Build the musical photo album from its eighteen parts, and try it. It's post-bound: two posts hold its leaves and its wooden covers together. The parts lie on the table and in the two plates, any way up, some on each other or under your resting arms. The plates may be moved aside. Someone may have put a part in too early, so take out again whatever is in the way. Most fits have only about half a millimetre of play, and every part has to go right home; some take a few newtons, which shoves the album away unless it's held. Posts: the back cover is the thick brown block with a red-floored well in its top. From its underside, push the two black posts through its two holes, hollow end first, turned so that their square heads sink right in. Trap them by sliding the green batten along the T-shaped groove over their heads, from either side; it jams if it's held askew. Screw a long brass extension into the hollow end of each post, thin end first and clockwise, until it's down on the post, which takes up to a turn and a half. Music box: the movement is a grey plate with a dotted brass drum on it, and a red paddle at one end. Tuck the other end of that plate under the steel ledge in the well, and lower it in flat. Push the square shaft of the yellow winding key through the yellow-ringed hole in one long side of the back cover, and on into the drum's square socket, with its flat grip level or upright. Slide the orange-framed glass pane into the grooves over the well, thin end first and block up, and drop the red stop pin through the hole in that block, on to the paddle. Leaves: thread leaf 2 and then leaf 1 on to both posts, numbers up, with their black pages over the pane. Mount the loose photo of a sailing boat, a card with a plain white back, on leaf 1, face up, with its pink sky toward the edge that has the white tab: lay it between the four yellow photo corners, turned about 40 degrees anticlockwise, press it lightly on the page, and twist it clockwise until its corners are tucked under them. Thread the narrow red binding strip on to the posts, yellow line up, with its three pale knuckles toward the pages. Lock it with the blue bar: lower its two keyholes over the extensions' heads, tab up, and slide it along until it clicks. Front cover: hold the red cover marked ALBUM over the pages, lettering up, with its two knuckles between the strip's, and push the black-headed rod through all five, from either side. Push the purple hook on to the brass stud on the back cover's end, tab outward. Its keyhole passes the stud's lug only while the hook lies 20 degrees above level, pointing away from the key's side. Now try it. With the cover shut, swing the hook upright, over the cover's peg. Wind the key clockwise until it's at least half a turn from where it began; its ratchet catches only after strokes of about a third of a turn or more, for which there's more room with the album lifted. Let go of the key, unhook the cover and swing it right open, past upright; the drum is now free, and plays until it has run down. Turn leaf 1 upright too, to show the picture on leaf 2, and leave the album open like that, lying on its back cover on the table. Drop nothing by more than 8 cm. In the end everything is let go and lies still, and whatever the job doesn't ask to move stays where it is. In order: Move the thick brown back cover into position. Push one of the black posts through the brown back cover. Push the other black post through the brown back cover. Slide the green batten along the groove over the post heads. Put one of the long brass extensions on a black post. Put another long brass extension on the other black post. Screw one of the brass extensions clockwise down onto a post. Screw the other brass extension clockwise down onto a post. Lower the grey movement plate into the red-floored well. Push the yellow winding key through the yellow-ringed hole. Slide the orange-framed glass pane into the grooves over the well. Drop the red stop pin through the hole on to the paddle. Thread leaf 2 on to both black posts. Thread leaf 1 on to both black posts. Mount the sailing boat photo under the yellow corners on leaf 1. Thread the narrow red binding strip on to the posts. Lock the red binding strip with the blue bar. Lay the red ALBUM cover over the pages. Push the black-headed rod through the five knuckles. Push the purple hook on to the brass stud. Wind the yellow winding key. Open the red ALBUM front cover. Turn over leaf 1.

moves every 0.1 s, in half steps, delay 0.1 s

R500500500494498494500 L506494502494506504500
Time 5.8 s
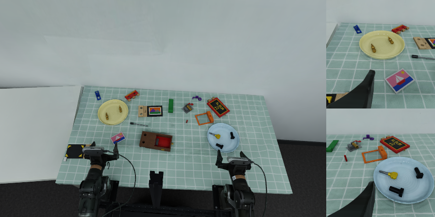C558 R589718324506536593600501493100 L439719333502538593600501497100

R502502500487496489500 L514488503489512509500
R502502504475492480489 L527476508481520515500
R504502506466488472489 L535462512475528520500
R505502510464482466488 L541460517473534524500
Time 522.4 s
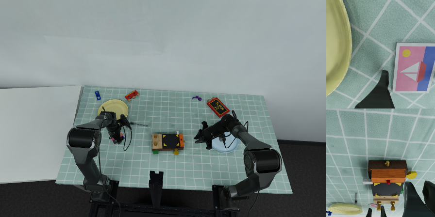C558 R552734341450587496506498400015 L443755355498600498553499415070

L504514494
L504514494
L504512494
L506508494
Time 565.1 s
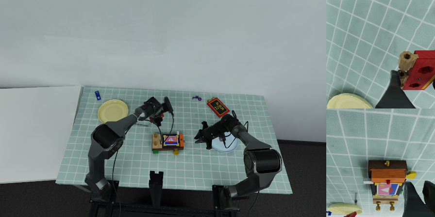C558 R552734341450587496506498400015 L498730377499595532525532408048

L504496474507548520490
L504498476507546520490
L502498476507546522490
L502498474505546522490
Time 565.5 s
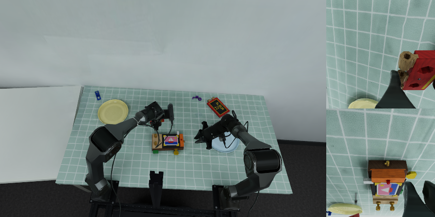C558 R552734341450587496506498400015 L499730373499594535500535406048

L502500474505548522490
L502500474505548522490
L502500474505548522490
L500500474507548522490
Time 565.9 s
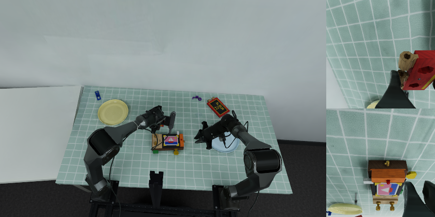C558 R552734341450587496506498400015 L500729368498592538472536411048

L500500474507548522490
L500500474507546522490
L500502474505546522490
L500502474505546522490
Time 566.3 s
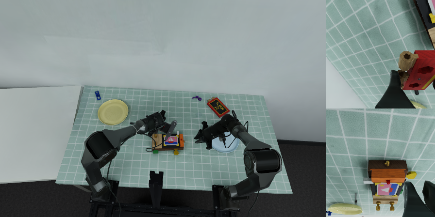C558 R552734341450587496506498400015 L500729364498591542446534423048

L498502474505548522490
L498502474505548524490
L498504474505548524490
L498504474505546524490
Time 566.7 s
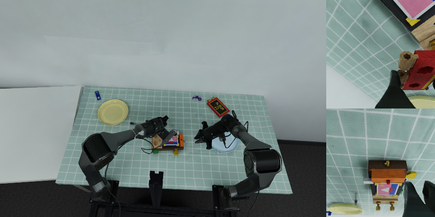C558 R552734341450587496506498400015 L501730359499590544422527443048

L496504474507546524490
L497504476507546524490
L497504476505548524490
L497506476505548524490
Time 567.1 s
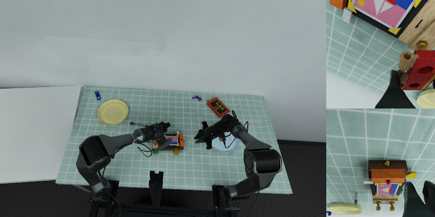C558 R552734341450587496506498400015 L501730355500588547409520463048

L494506474505548524490
L494508474505546524490
L495508478505540520490
L495510482505534518490
